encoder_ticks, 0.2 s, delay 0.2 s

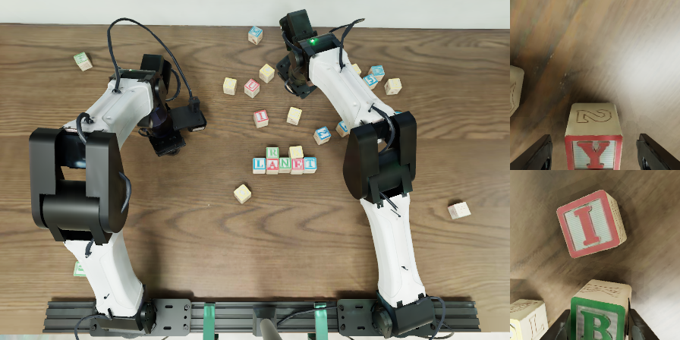R joints 18 148 131 -52 6 67, 561 -84 39, 37 1 -93, -70 -66 -28, 32. L joints -4 121 85 -54 1 60, 391 226 29, 0 0 -100, -90 -44 0, 54. Camera 62 34 787, 32 -2 -95, 0 -100 2
2254,3733,3540,1458,2116,2806,32,2004,3427,3016,1437,2054,2735,54

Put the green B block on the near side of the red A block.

2272,3519,3302,1526,2075,2704,21,2004,3427,3016,1437,2054,2735,54
